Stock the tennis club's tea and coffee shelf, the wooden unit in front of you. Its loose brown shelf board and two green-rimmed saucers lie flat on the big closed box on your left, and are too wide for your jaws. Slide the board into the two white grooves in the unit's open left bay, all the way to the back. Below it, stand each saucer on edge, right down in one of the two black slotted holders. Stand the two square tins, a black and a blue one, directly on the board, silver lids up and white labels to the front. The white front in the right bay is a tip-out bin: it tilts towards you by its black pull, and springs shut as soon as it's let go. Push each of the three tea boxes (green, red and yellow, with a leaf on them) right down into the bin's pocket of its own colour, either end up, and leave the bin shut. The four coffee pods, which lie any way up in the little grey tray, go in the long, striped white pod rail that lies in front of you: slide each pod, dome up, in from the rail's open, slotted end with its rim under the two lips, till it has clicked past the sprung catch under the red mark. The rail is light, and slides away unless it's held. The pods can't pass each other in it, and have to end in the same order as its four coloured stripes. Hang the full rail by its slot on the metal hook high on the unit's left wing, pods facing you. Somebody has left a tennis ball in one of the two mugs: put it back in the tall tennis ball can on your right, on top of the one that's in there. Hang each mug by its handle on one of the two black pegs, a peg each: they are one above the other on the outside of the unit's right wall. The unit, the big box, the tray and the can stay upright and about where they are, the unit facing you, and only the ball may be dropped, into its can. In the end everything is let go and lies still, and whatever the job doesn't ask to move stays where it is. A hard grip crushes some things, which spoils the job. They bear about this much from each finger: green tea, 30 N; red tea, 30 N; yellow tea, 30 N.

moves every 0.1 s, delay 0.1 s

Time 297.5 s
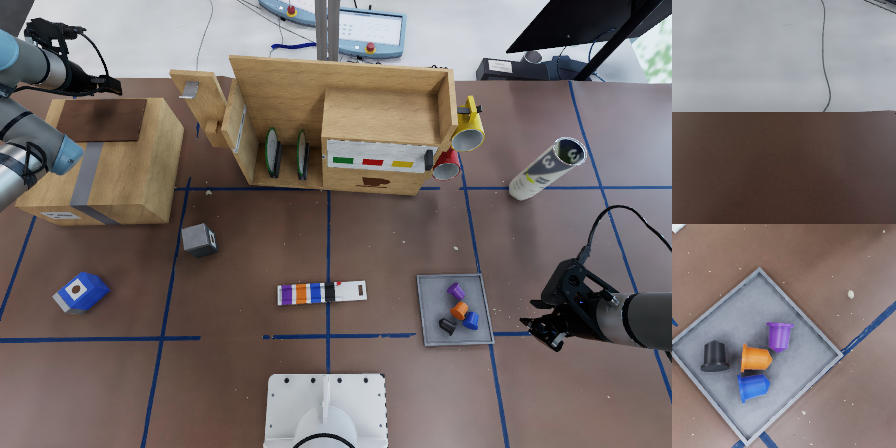C570 R602667263486598511565501576043 L352669406498587550600500503071

hold
hold
hold
hold
hold
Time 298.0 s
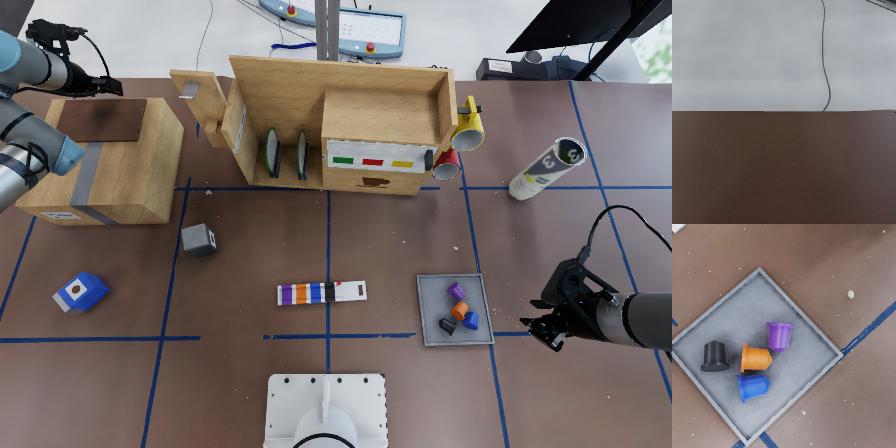C570 R602667263486598511565501576043 L352670406498587550600500503071

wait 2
L500499496
L500499493
L500499486
L499500481
L499500472
L499500465
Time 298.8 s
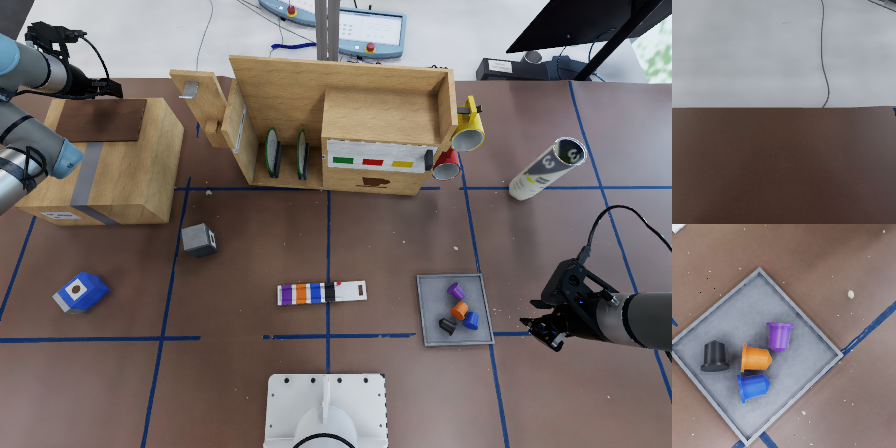C570 R602667263486598511565501576043 L352669403498587550600500503071

L500501459
L500500455
L500500453
L500500452
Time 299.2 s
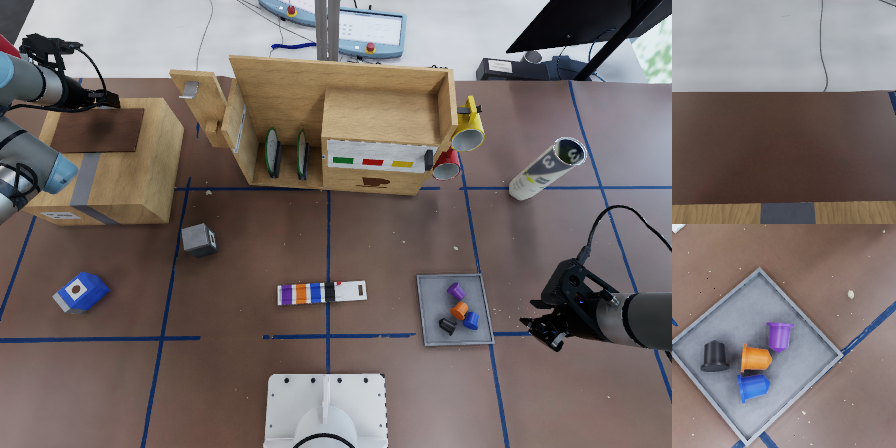C570 R602667263486598511565501576043 L352669394498587550600500503071

L500500451
L500500451
L500500451
L500500451
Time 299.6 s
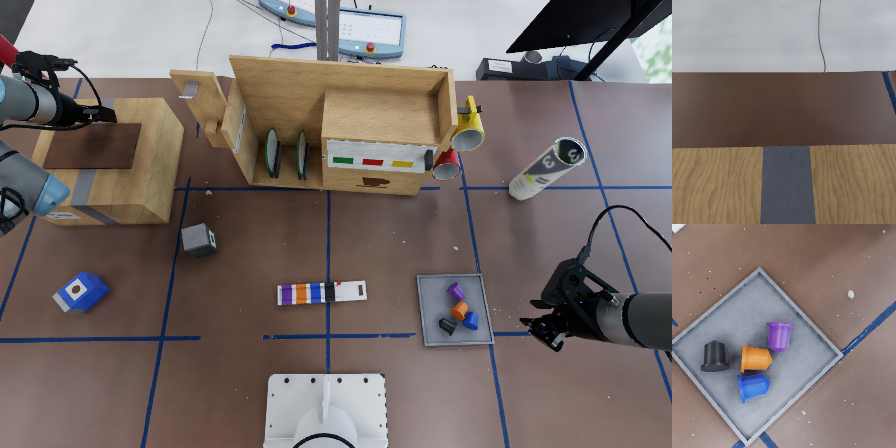C570 R602667263486598511565501576043 L353670382498587550600500503071

L500500451
L500500451
L500499452
L500499452
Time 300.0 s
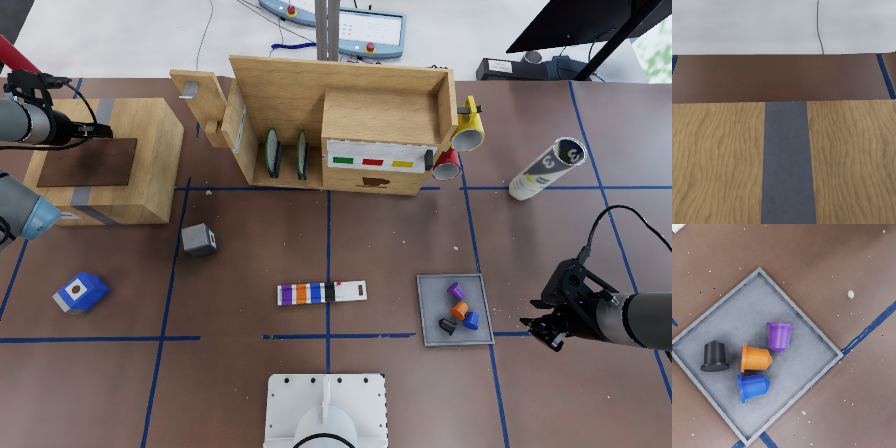C570 R602667263486598511565501576043 L353670370498587550600500503071

L500499452
L500499451
L500499454
L500499457
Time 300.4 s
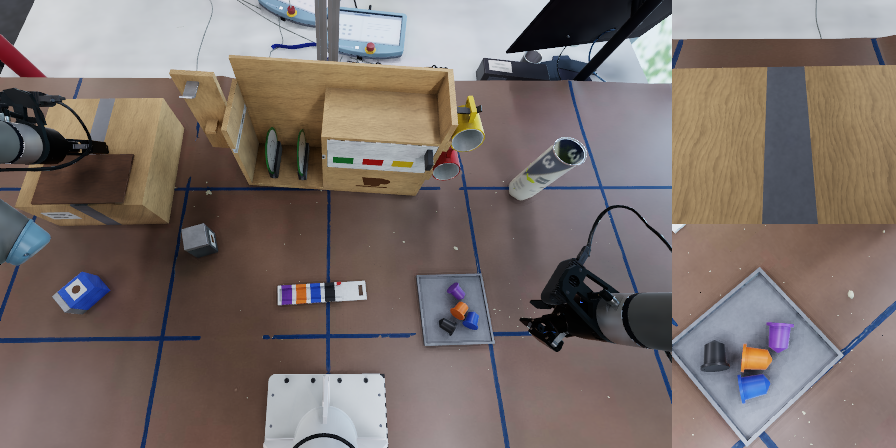C570 R602667263486598511565501576043 L353670359498587550600500503071

L500499465
L500500472
L500500481
L500500488
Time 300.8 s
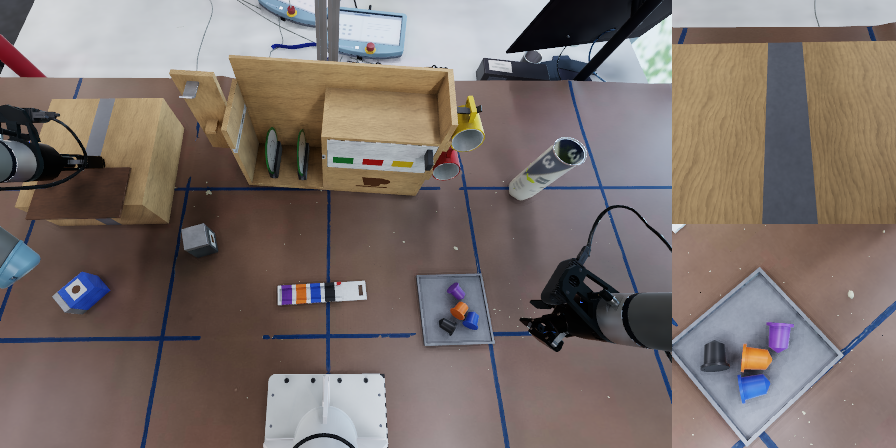C570 R602667263486598511565501576043 L353669352498587550600500503071

L500499493
L500499496
L500499498
hold
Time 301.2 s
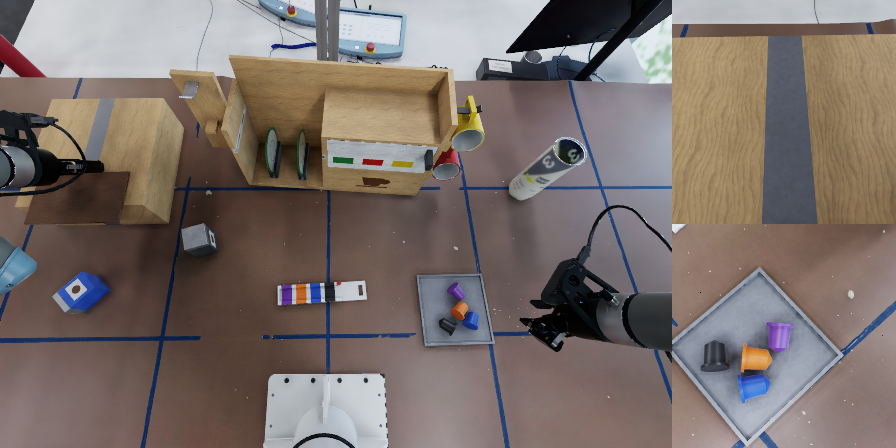C570 R602667263486598511565501576043 L353669349498587550600500503071

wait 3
L499492503
L500483505
L499471488501502508460
L499460470502504517460
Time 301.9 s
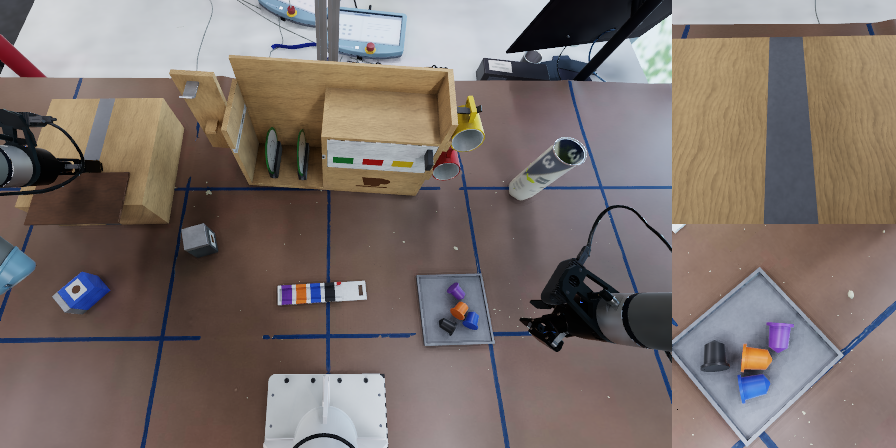C570 R602667263486598511565501576043 L353667349498587550600501503071

L498459448503507529460
L498461432504509538490
L498467426505511545467
L497472425505511549481
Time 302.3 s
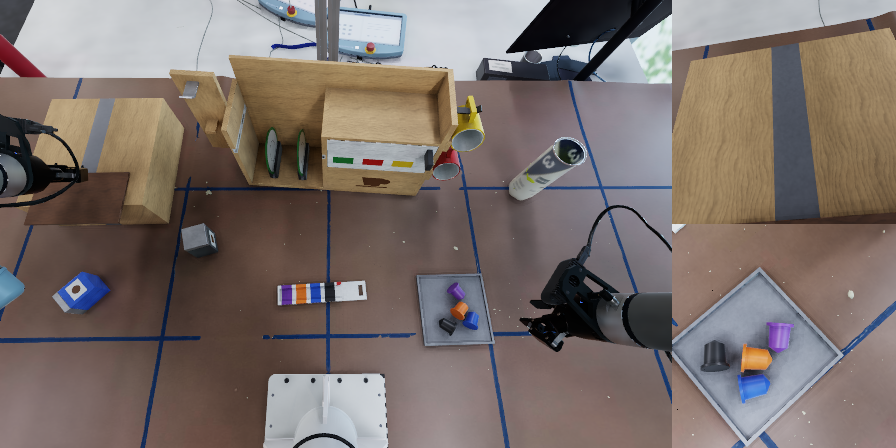C570 R602667263486598511565501576043 L353658337480583553597525498036

L498479429506512551494
L498484433506513553500
L499490439506513553500
L500494444506514553500
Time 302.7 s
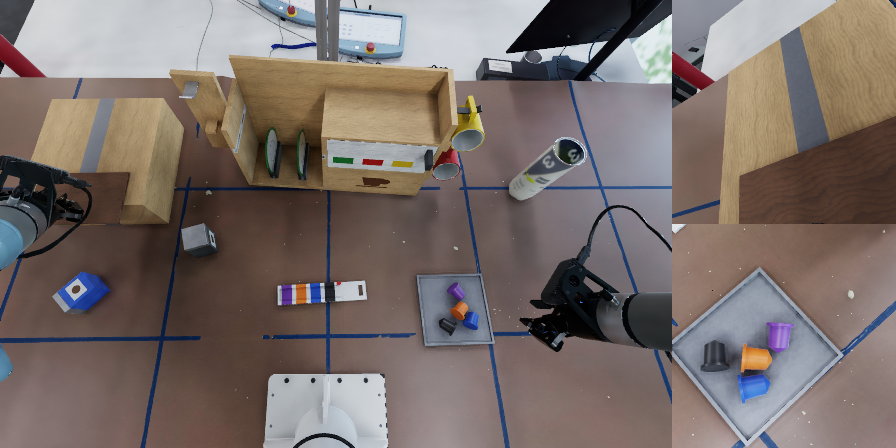C570 R602667263486598511565501576043 L352655320452565559577564492031

L502502452506514553500
L503508458506514553500
L505516468506514552500
L505523475506513551500
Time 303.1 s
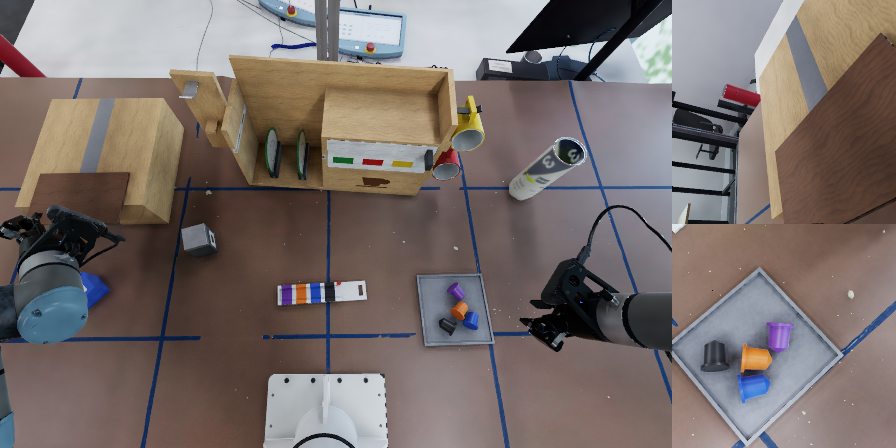C570 R602667263486598511565501576043 L351655309436541566546588489030

L505523483504511542500
L505522489503509534500
L505515493502507522500
L504510496501504514500
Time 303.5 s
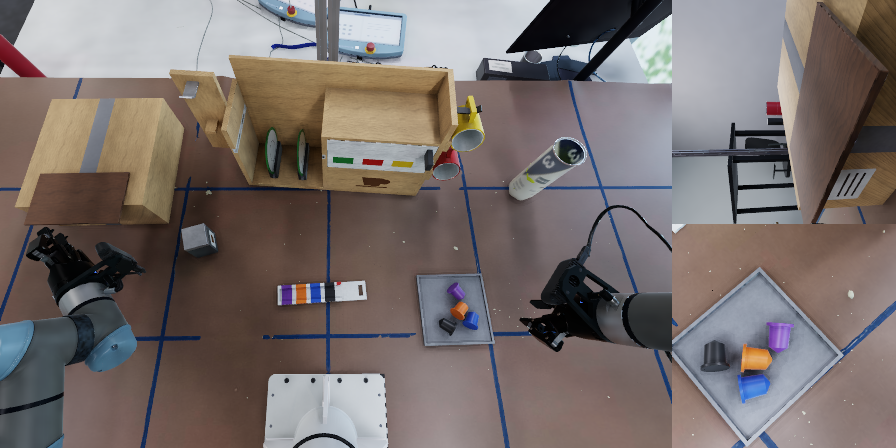C570 R602667263486598511565501576043 L351661304433511573507599491030

L503506498501503507500
L502503499500501503500
L501502500
hold
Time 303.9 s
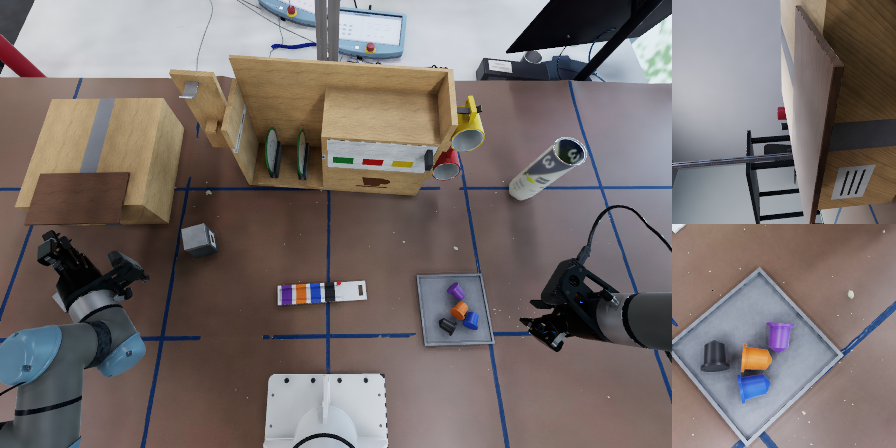C570 R602667263486598511565501576043 L352662304434507575501600491030

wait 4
L499508503
L499516507
L498520515
L498521523
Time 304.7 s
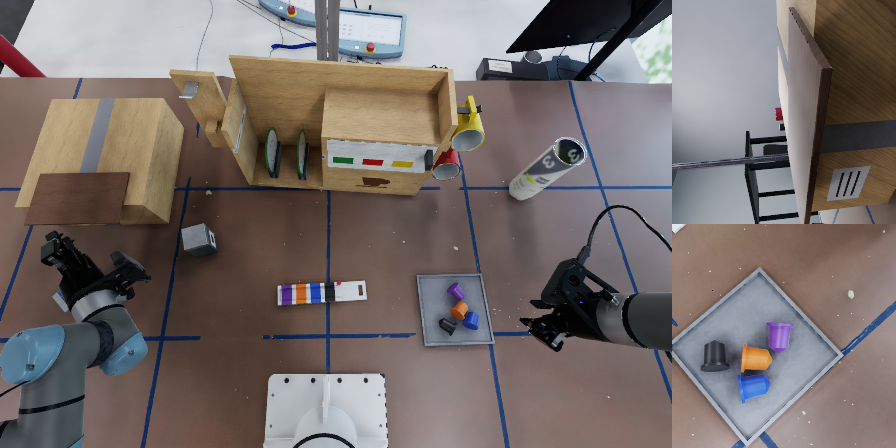C570 R602667263486598511565501576043 L352665304434507575501600491030

L498515530
L498510534
L498505537
L498502538
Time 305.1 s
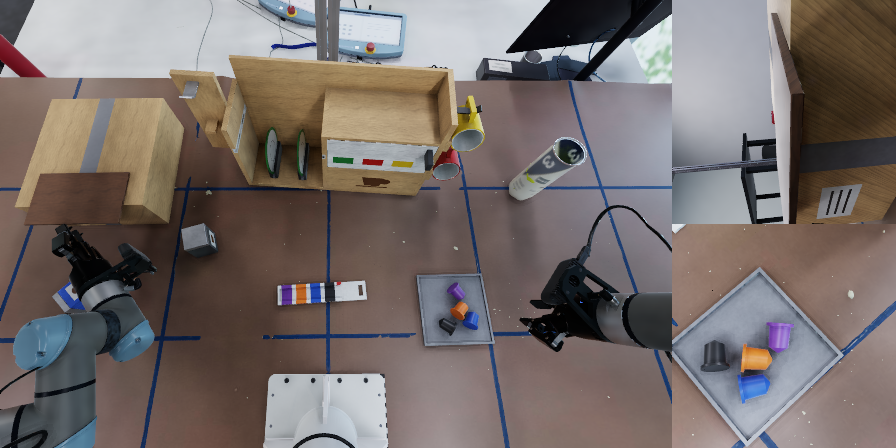C570 R602667263486598511565501576043 L352669311434508575501600491030

L498500535
L499499531
L499499522
L499499514
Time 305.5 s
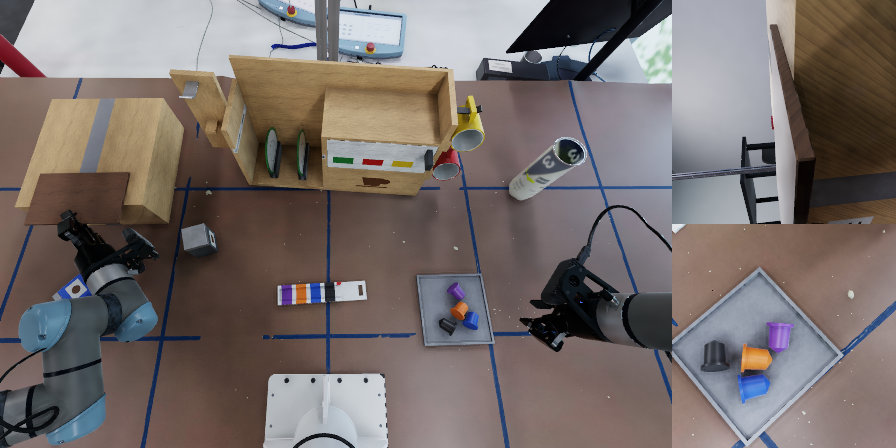C570 R602667263486598511565501576043 L351669319434508575501600491030

L499495508501500501486
L499491505501500501486
L500492503501500500470
L500493501500500500470
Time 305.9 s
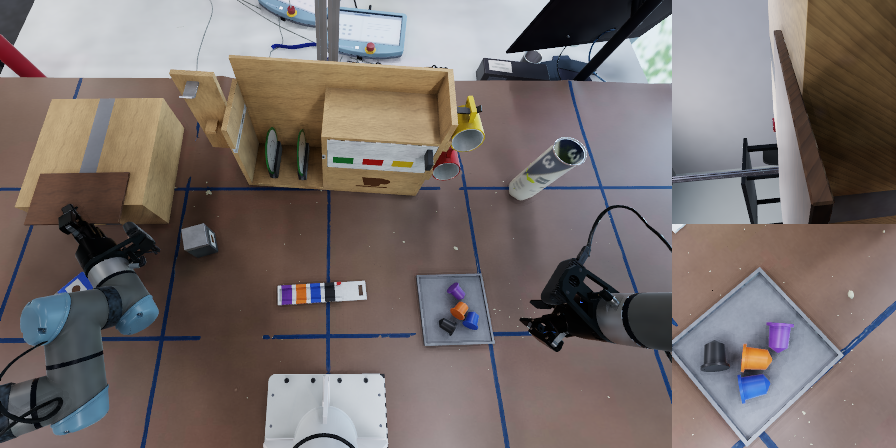C570 R602667263486598511565501576043 L351668322434507575500600491025

L501495500500500500476
L500497499500500500485
L499498498500500500490
L499498498500500500493
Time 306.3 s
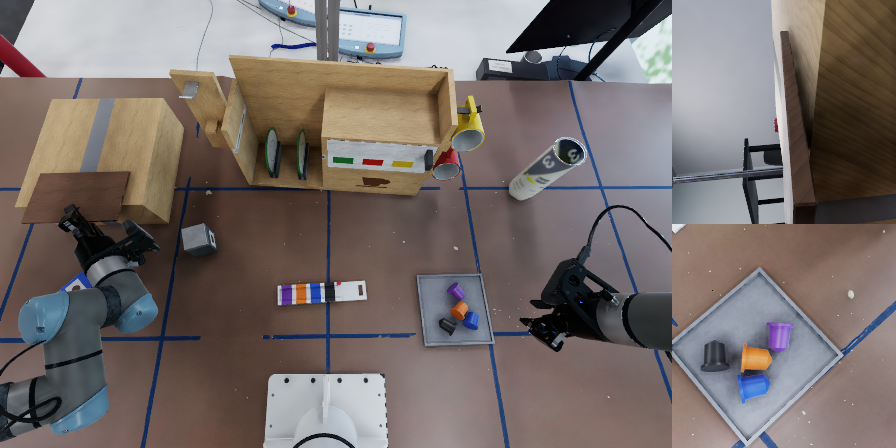C570 R602667263486598511565501576043 L352667322434507575500600491007

L499499498500500500493
L500499499500500500493
hold
hold
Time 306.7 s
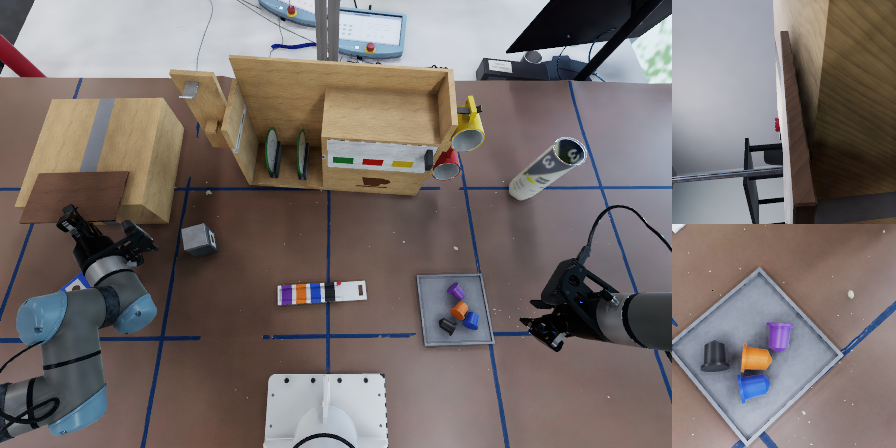C570 R602667263486598511565501576043 L351667322434507575500600491007

hold
L501493493
L502484487
L525477486498500500493
L548473488496501500493
L572476495494502500493
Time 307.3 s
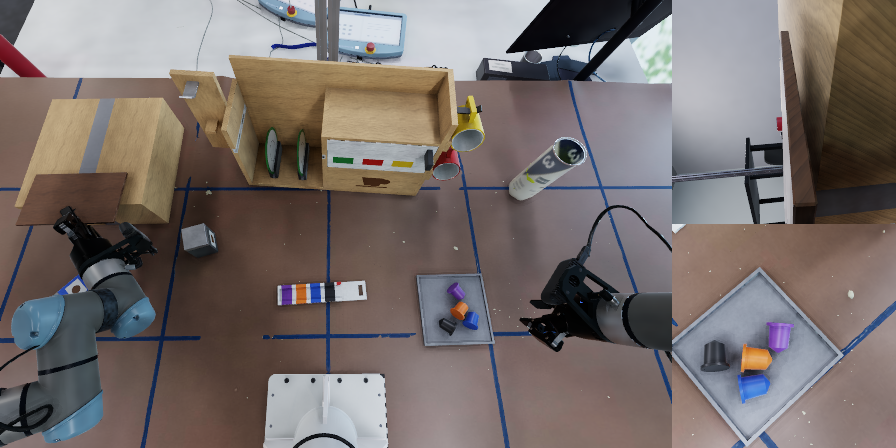C570 R602667263486598511565501576043 L354663319434507575500600490007

L590479501492503500493
L600482506491503500493
L606484509491504500493
L608485510491504500493
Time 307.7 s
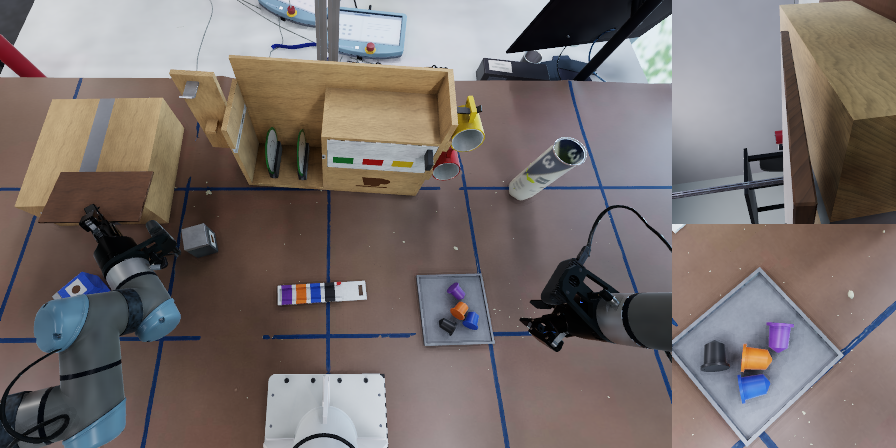C570 R602667263486598511565501576043 L376658319436512576500599484007

L609486510491504500493
L610486511491504501493
L610487511490503501493
L610486511490503501493
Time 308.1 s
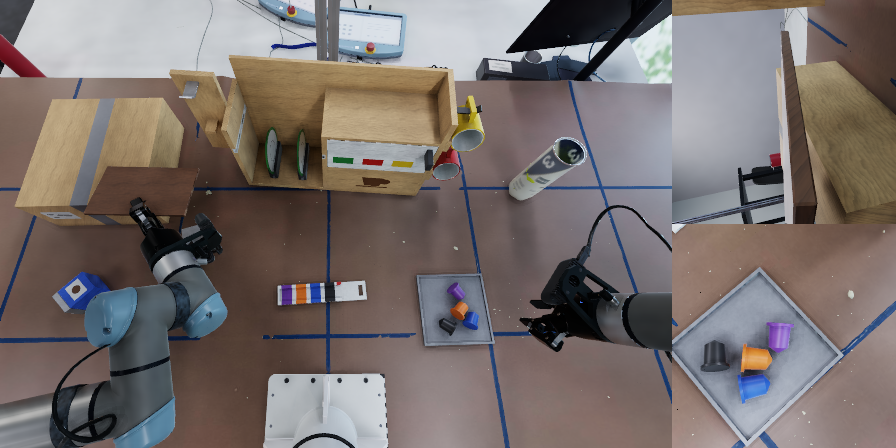C570 R602667263486598511565501576043 L402655322438518577499597476007

L610486511490503501493
L605489510493503500493
L600491508496503500493
L592496506501503500493
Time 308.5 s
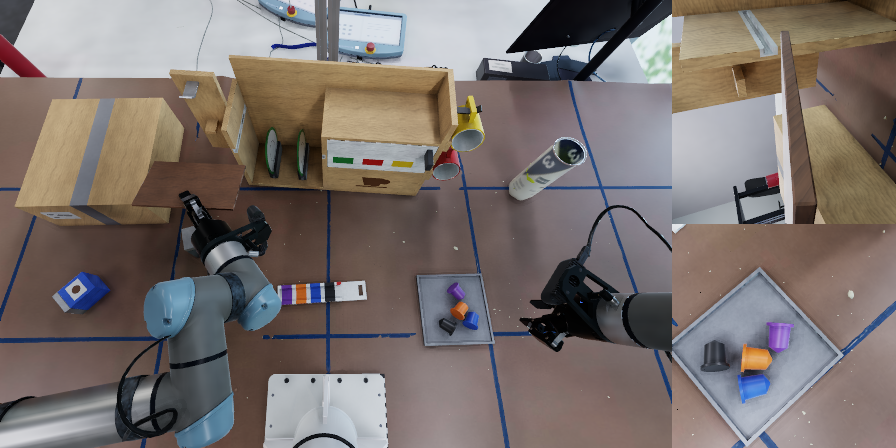C570 R602667263486598511565501576043 L425653324440523576498595470007

L585501504505502500493
L579505502509501499493
L575508501511501499493
L564509500513500499493
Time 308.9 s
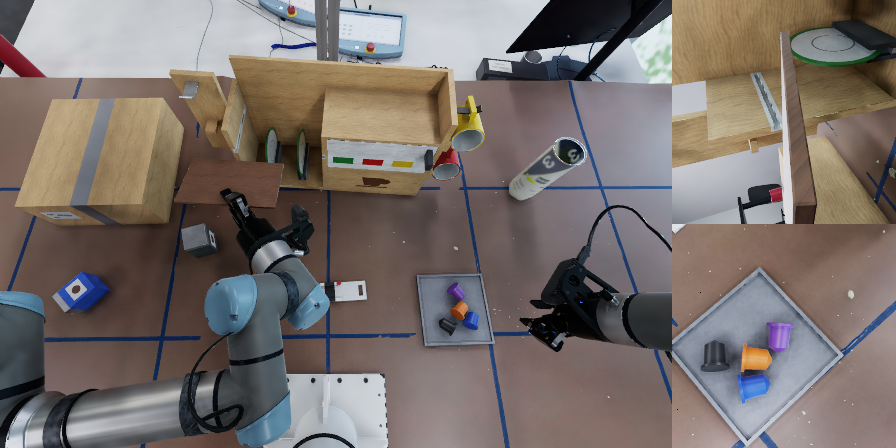C570 R602667263486598511565501576043 L448653325441520578498596474007

L555510500514499499493
L545512501516497499493
L538513502518496499493
L531513502517496499493
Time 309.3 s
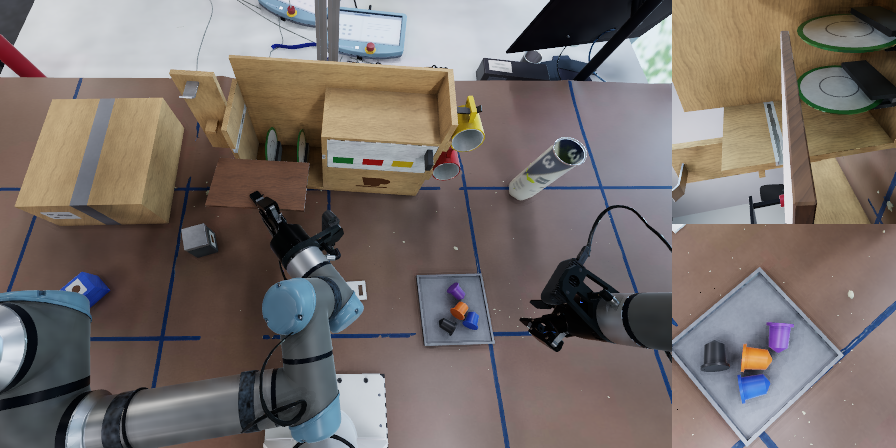C570 R602667263486598511565501576043 L460656325440511579499599486007

L526512502516496500493
L518508502512498500493
L512505501508499500493
L507502501505499500493
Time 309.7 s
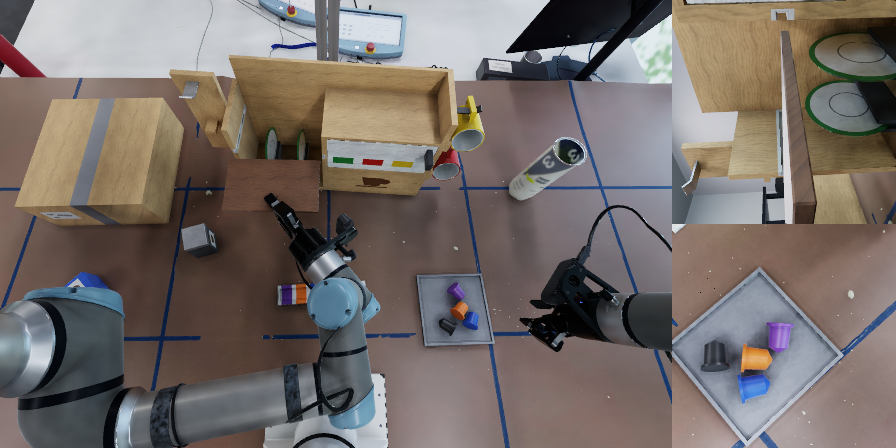C570 R602667263486598511565501576043 L466659325438501578499600498007

L504501501
L503500501
hold
hold
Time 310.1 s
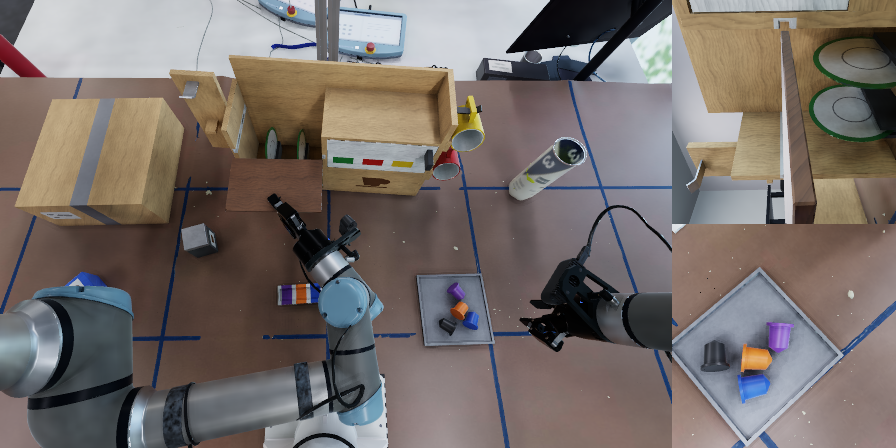C570 R602667263486598511565501576043 L467659325437499578499600501007

hold
hold
hold
hold
L499499502499500500493
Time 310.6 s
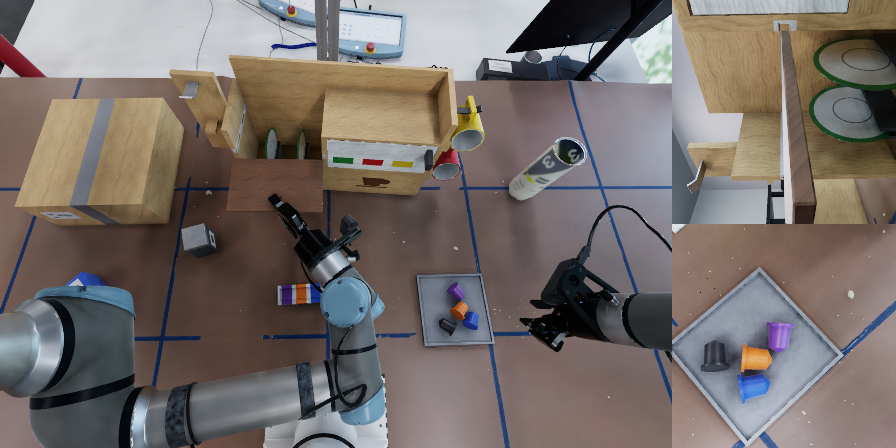C570 R602667263486598511565501576043 L467659325437499578499600500007

L499499504498500500493
L498499505
L499499507498499500493
L499499508
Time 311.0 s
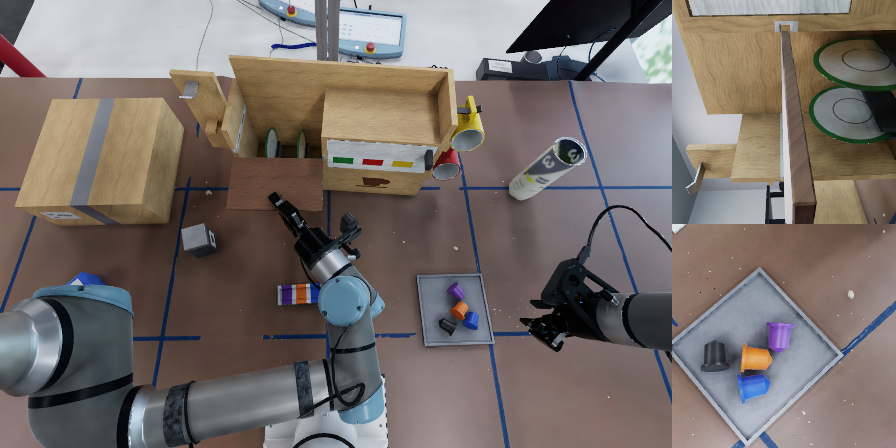C570 R602667263486598511565501576043 L467658326437501578500600499007

L500500509
L500500509
L501500509
L503500507
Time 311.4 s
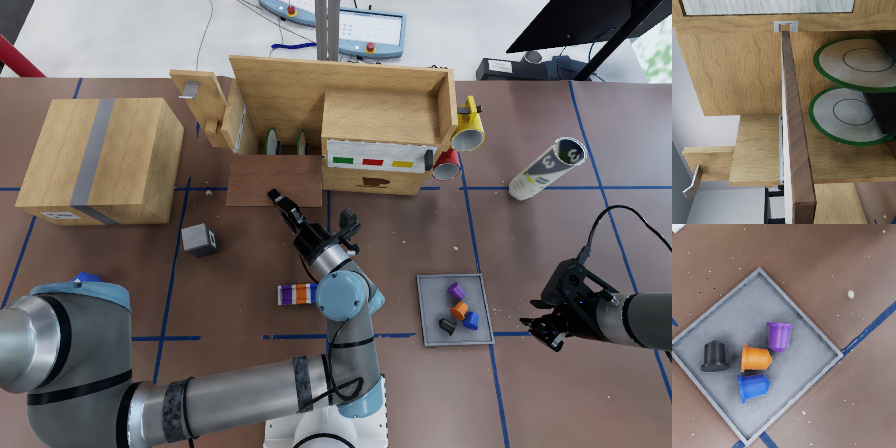C570 R602667263486598511565501576043 L467658328437501577500600498007

L504500505
L505500503
L505500502
L504500502500501500493
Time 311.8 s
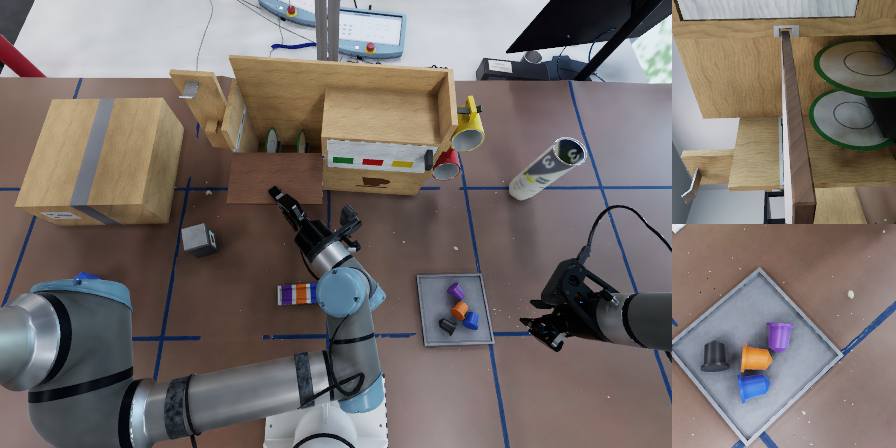C570 R602667263486598511565501576043 L467658329436501577500600498007

L502500503500502500493
L500500504500503500493
L499500504500504500493
L498500505500504500493
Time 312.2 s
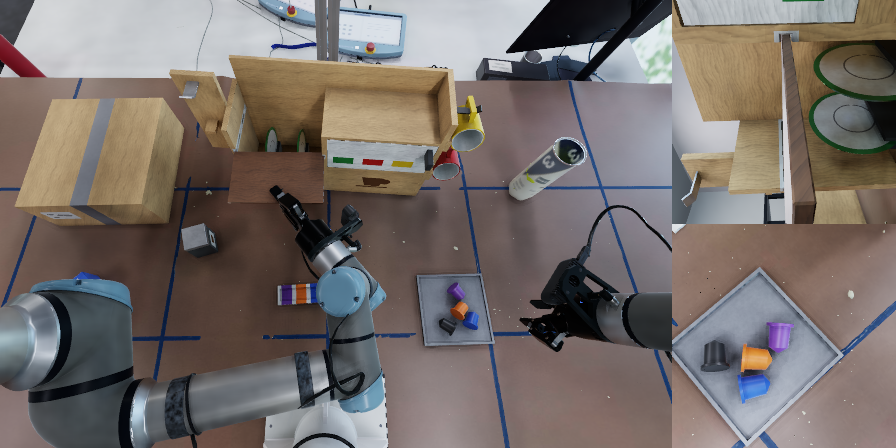C570 R602667263486598511565501576043 L468658330437502578500600498007

L498500505500505500493
L498500505500505500493
L498500505500505500493
L498500504500503500493
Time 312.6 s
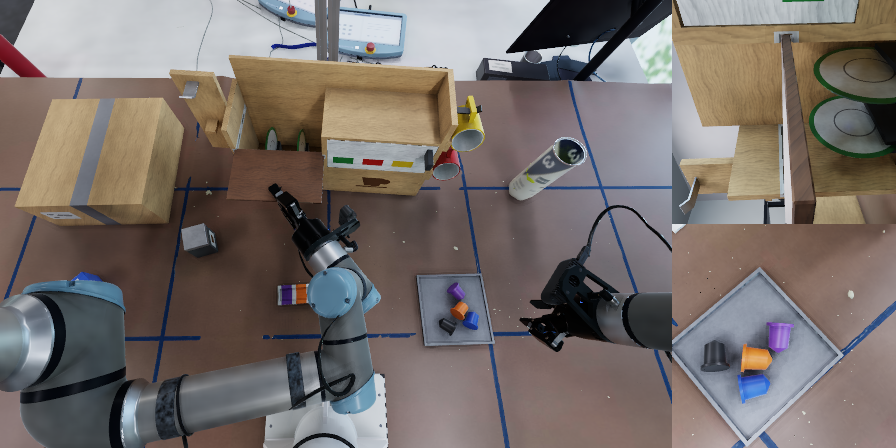C570 R602667263486598511565501576043 L467658331440502580500600498007

L499500503
hold
hold
hold
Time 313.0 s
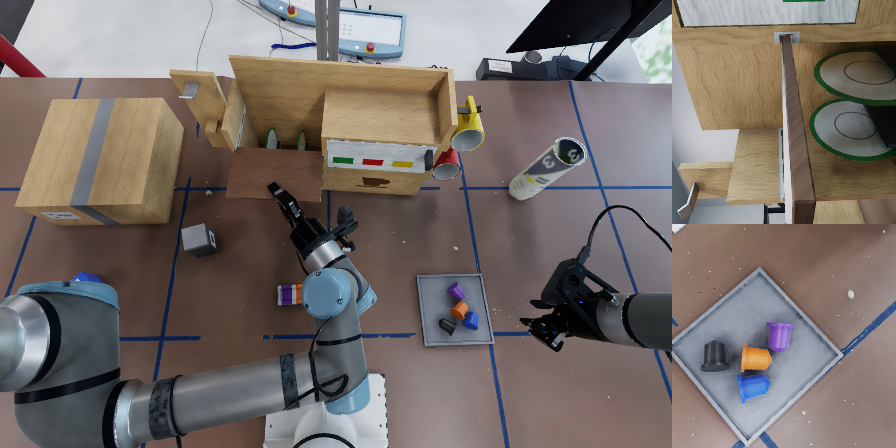C570 R602667263486598511565501576043 L467658332442502581500600497007

hold
L500501502
L500501505
L500501508
L500501511
L501500513
L501500514
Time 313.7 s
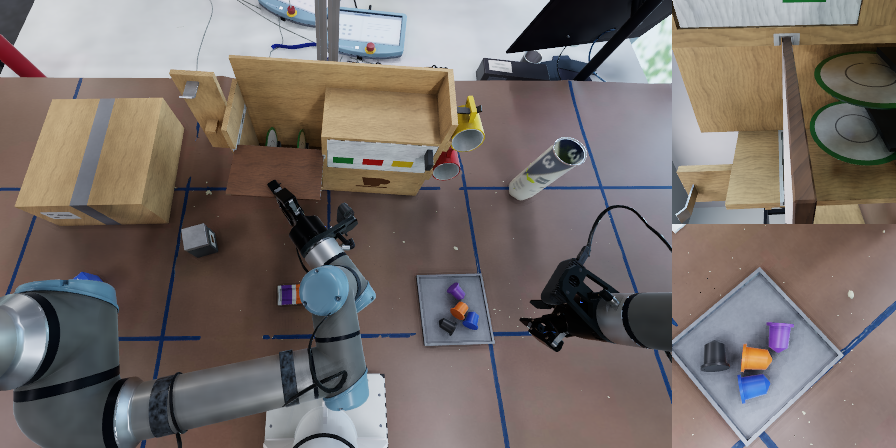C570 R602667263486598511565501576043 L466658334442502581500600498007

L502499515
L502499516
L502500516
L502500515
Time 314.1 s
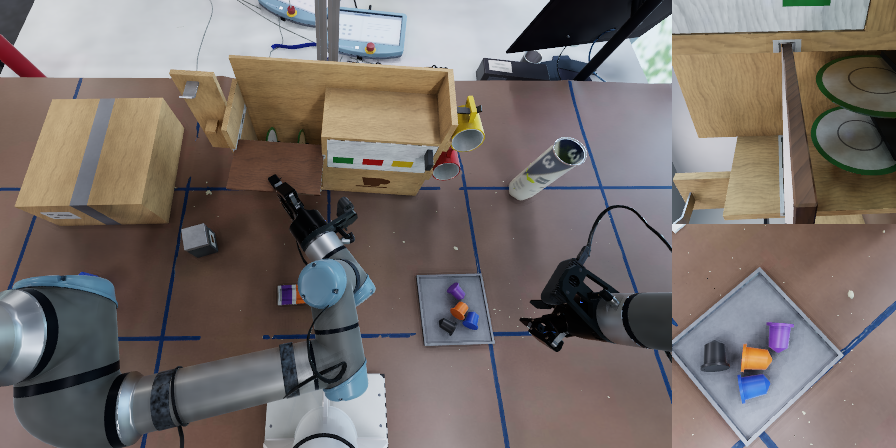C570 R602667263486598511565501576043 L466658337442502581499600498007

L502500511
L502500507
L502499504
L501499502
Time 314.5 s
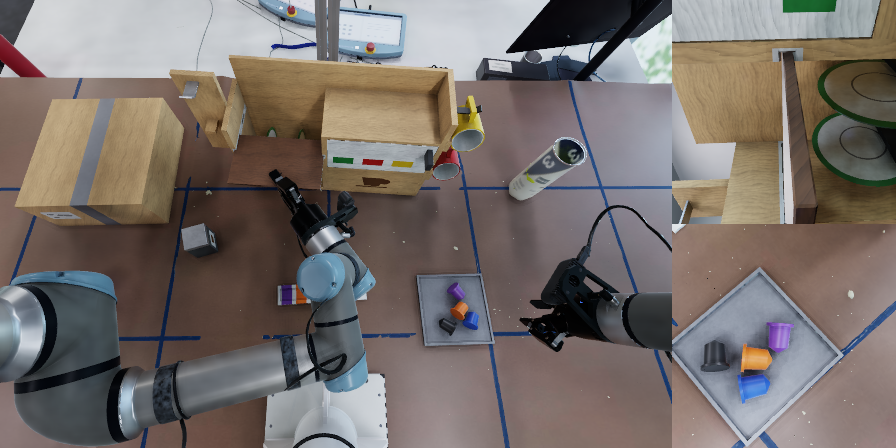C570 R602667263486598511565501576043 L467659340442502581499600498007

hold
hold
hold
hold
L501500499501500500514
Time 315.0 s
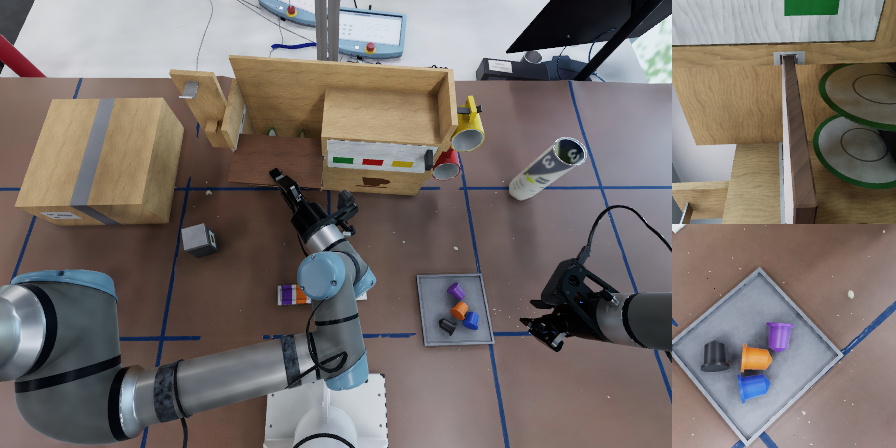C570 R602667263486598511565501576043 L467658341442502581499600498007

L501500499501500500513
L501500499501500500513
L501501499500500500513
L500501491500500500512
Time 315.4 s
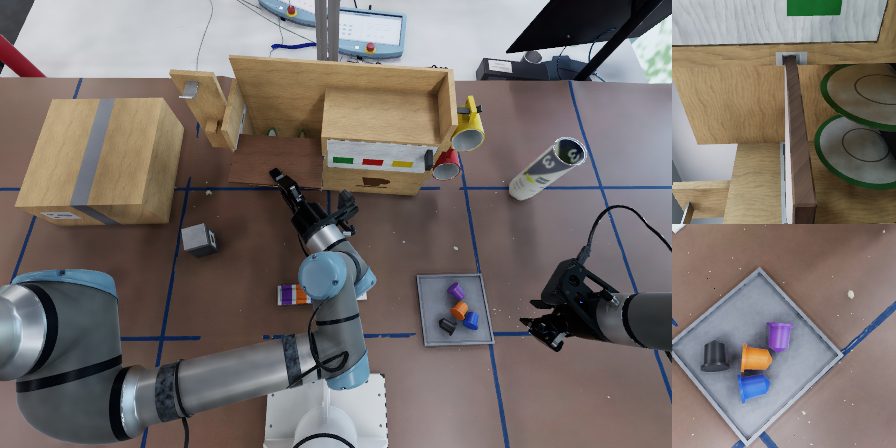C570 R602667263486598511565501576043 L467658341442501581500600498021

L499502482
L497503471
L496503463
L495503463
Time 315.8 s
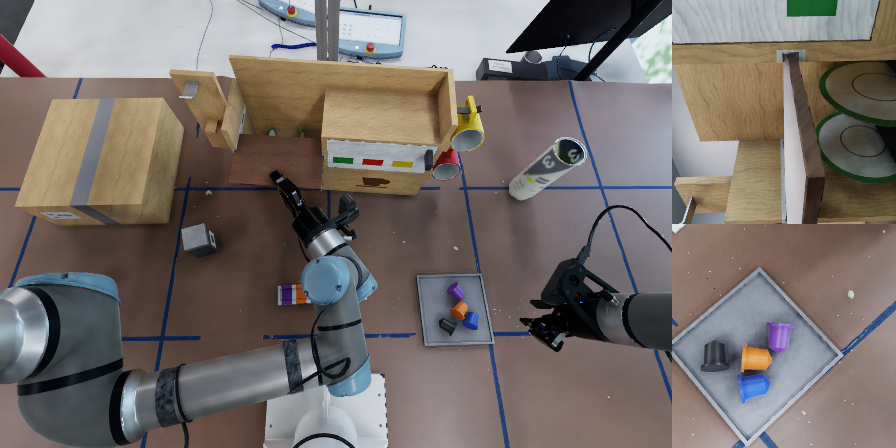C570 R602667263486598511565501576043 L467658337442501581500600498020

L495502466
L496502475500500500480
L497501483500500500480
L498501490500500500480
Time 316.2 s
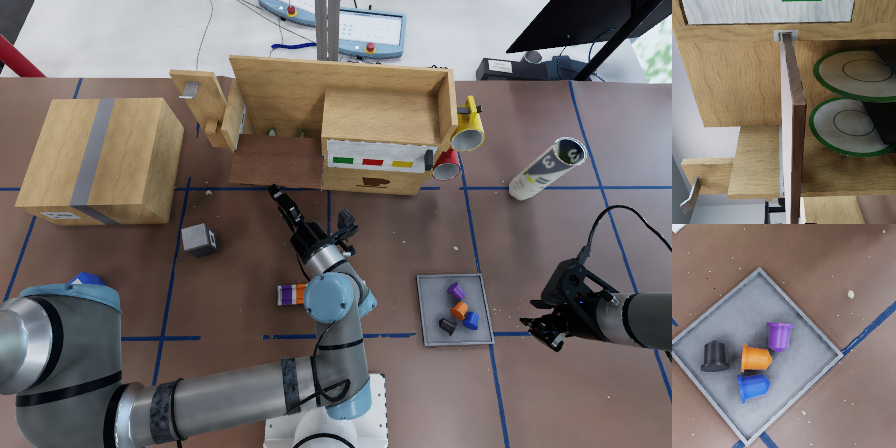C570 R602667263486598511565501576043 L467659329442501581500600499020

L498501495
L498501497500500500486
L498501499
L498501503
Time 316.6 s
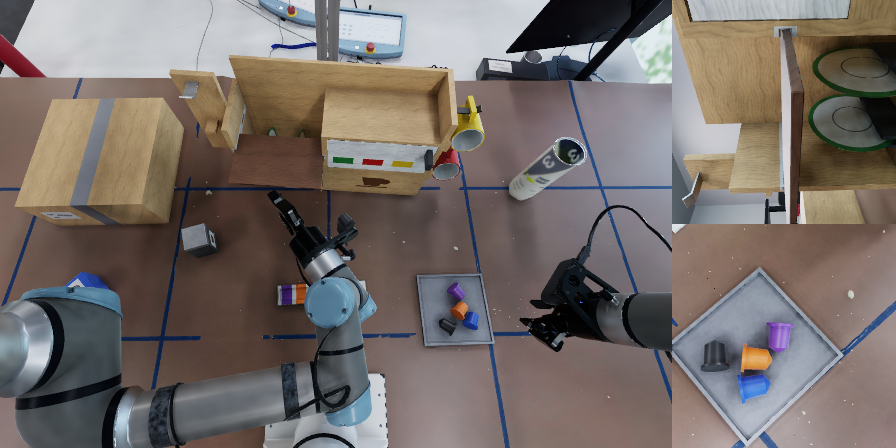C570 R602667263486598511565501576043 L466659328442501581500600499000

L499501507
L500501513
L500500518
L501499526
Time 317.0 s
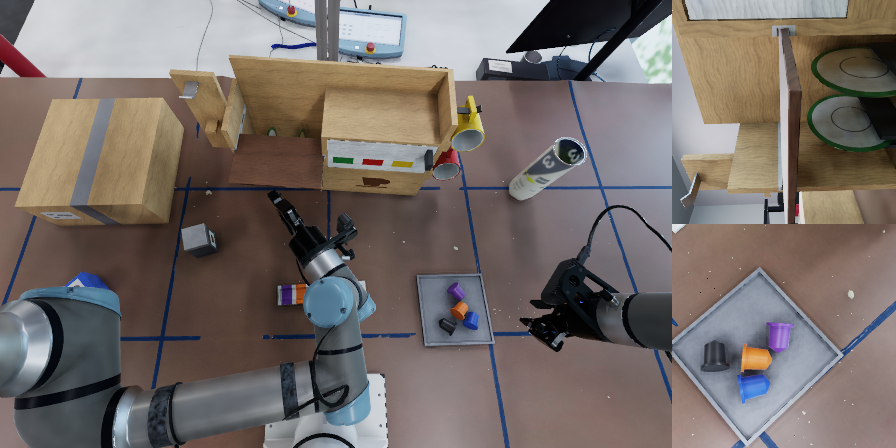C570 R602667263486598511565501576043 L466659329442501581500600499000

L502499532
L503498537
L503497540
L503497542
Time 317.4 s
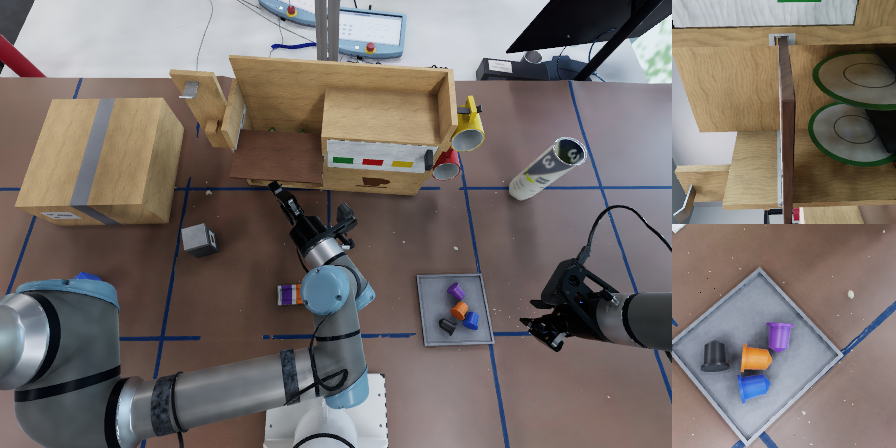C570 R602667263486598511565501576043 L466659335442501581500600498000

L504497543
L503497539
L503497536
L502497529
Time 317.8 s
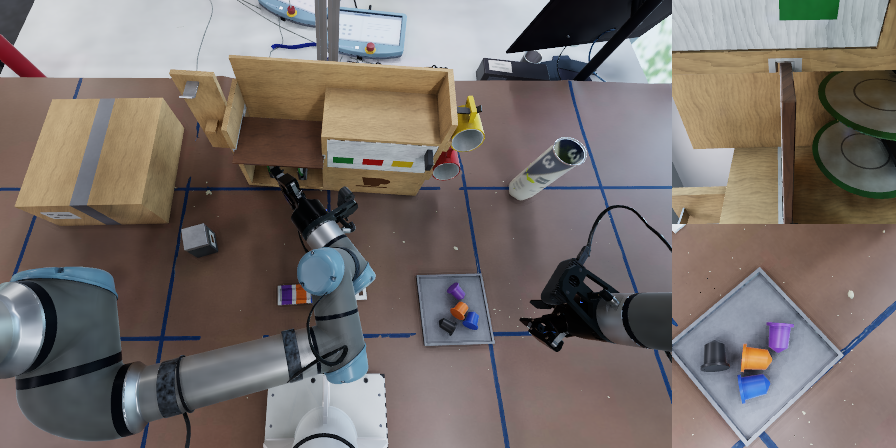C570 R602667263486598511565501576043 L467659345442501581500600498000

L502498523
L502498518
L502498515
L502498511
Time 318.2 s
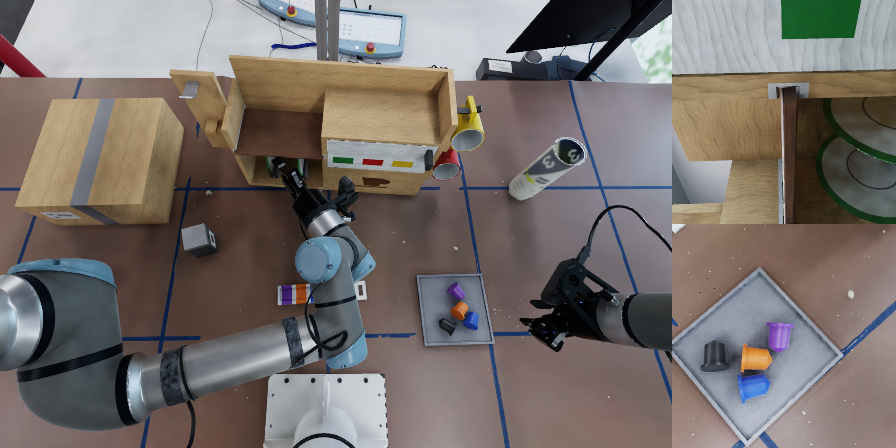C570 R602667263486598511565501576043 L467659350442501581500600498000

L501498508
L501498505
L501498504
L501498503
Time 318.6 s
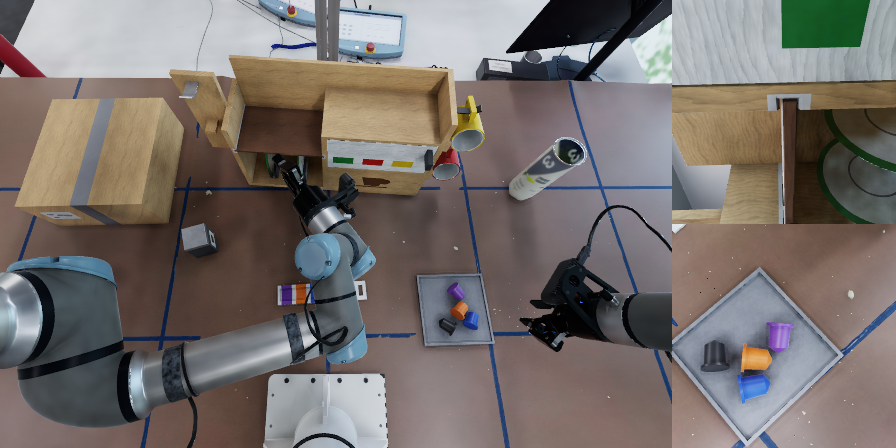C570 R602667263486598511565501576043 L467659351442501581500600498000

L501498503
L500498503
L500498502
hold
hold
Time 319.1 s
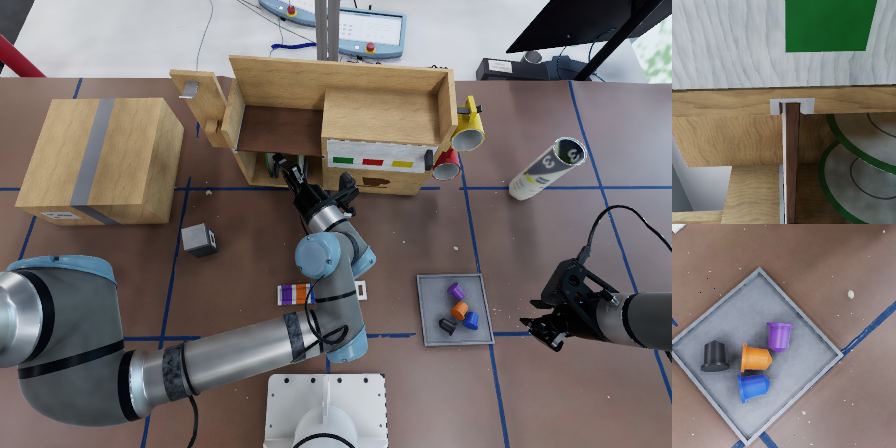C570 R602667263486598511565501576043 L468659352442501581499600498000

L499496491
L498493481
L480495465496501495540
L461500451492502490540
L441506444488503483540
L426510441486504479540
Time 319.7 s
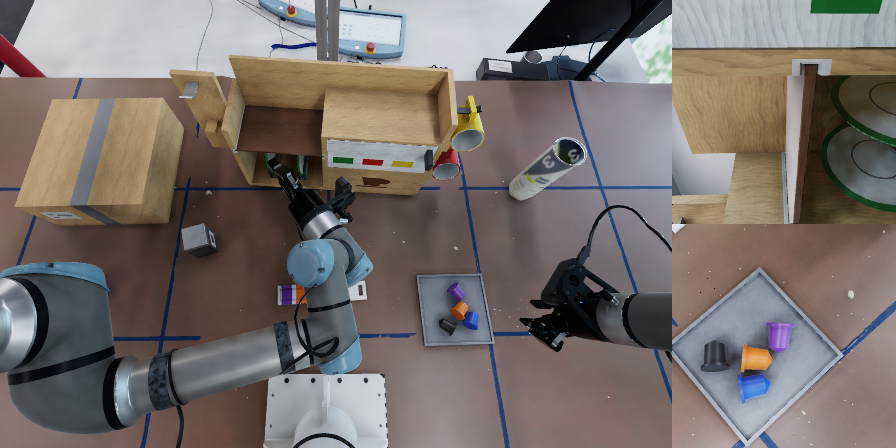C570 R602667263486598511565501576043 L462657344443507582505600495007

L417512441484504476540
L412513441483505474540
L410514442482505474540
L410514442482505473536
